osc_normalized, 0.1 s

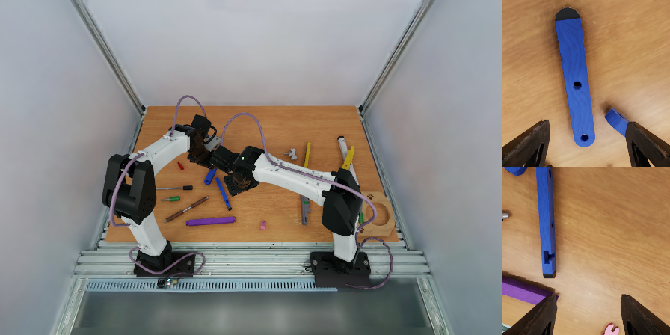R 240 44 136, 23 11 -97, 42 -91 0, 46. L 365 172 87, 18 -15 -97, -43 -90 6, 56. Camera -107 4 858, 51 0 -86, 0 -100 0

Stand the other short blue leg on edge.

[0.000, 0.000, 0.000, 0.000, 0.000, 0.000, 0.01, 0.006, 0.002, -0.018, 0.017, -0.010, 0.034, -0.22]
